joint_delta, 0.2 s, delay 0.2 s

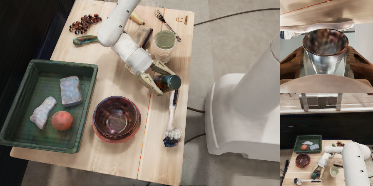R joints 3 67 37 77 24 81 52, 376 79 68, -81 49 -33, -52 -86 -1, 74. Camera 423 479 760, 6 -46 -89, -99 -12 0

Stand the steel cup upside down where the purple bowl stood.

R511534474449496528488497
